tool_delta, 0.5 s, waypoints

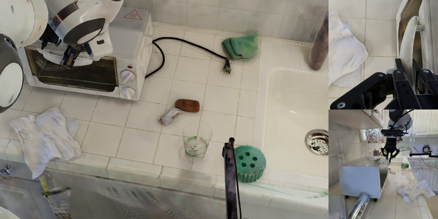R -281 957 918, -48 86 17, 18 -9 98, 15. Camera 1151, 0 79 61, 100 0 0

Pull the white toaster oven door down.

R484418521458501475485
